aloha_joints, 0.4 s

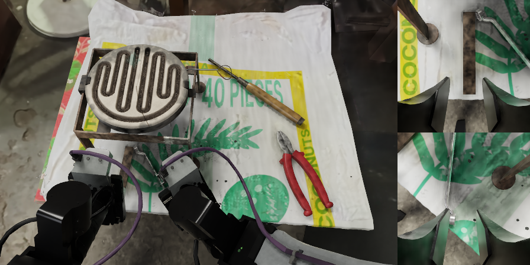R joints 57 84 26 17 18 12, 218 27 39, 65 44 -61, 59 -81 4, 36. L joints -17 42 8 -3 -8 -6, 231 180 51, 80 -10 -59, -12 -99 0, 45. Camera 73 8 646, 44 -3 -90, -2 -100 2
[-0.298, 0.728, 0.147, -0.052, -0.146, -0.108, 0.52, 0.999, 1.467, 0.460, 0.304, 0.315, 0.208, 0.41]

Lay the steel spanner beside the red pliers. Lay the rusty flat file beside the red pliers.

[-0.298, 0.728, 0.147, -0.052, -0.146, -0.108, 0.50, 1.049, 1.519, 0.507, 0.375, 0.407, 0.281, 0.41]
